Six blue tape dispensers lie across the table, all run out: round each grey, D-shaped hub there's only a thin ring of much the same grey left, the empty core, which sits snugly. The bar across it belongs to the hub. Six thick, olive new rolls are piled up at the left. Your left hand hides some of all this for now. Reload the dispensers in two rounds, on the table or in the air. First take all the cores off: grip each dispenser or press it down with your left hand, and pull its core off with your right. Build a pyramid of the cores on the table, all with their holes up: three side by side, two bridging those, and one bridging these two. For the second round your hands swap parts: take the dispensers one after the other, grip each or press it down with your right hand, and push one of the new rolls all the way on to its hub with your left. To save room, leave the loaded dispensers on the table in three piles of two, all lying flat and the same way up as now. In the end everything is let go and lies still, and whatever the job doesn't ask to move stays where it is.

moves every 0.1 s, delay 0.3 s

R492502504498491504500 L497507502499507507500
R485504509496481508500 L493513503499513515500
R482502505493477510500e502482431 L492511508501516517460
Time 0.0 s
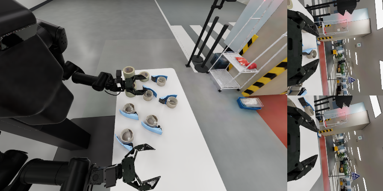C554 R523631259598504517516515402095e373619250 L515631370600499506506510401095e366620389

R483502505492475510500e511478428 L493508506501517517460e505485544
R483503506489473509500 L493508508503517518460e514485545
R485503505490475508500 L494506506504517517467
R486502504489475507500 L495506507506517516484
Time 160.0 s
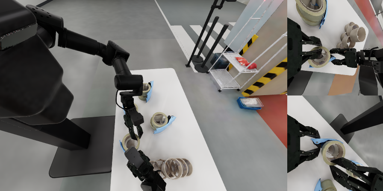C554 R485677267462585538571500570041e449577211 L493665288521583449412493453012e451592392

L499505500500500499513
L500495499500500500512
L498488499500500501505
L497489499500500500483
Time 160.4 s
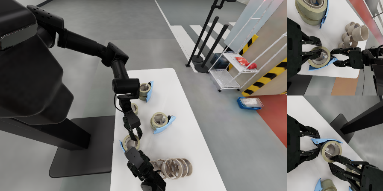C554 R485677267462585538571500570041e449577211 L493669288526582450412499452016e449594392

L500494499500500499482
L499506500500500500487
L500513500
L498511505
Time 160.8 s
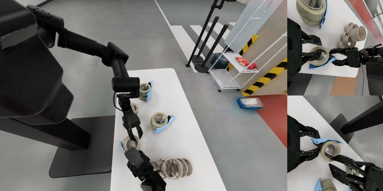C554 R485677267462585538571500570041e449577211 L493666288526582450412499452014e449594392

L497505508
L496496509
L496488507
L499489503
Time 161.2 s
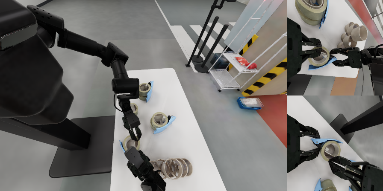C554 R485677267462585538571500570041e449577211 L493668288527582449412499452003e449594393

L503494501
L502499501
hold
hold
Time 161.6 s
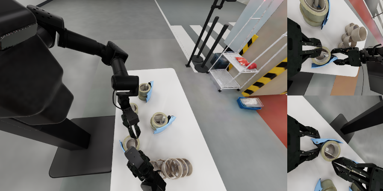C554 R485677267462585538571500570041e449577211 L492665290526582449412498452003e449593395

L501493501
L501488501
R500496500 L500475513500500499540
R500492500 L499467527500500499540
R500473505500501500490 L500467542500500499540
R500457512500502500490 L499472551500500499540
